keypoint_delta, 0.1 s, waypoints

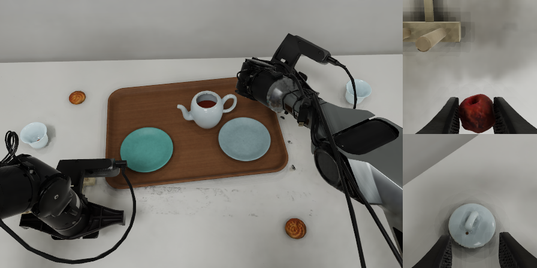R 203 618 569, 51 63 58, 75 0 -66, 34. L -217 624 212, -1 100 7, 100 1 3, 24. Camera 672, -1 83 56, 100 2 0

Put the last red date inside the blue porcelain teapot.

R498484499495510495500511487 L501487502497499501508500501
